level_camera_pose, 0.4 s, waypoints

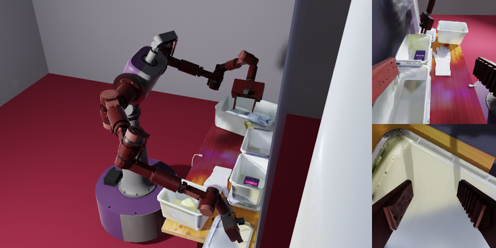R 226 1287 1034, 42 91 5, 13 0 -99, 53. L 298 1001 1610, -27 50 -83, -95 0 31, 90. Base. Head -19 51. Camera 1311, 0 56 83, 100 0 0
R556822509542591505513500401053 L575750652473550417405500531090 B500500500 E500500

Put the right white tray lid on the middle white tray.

R548809504552585505497508400051 L575750652473550417405500531091 B500500501
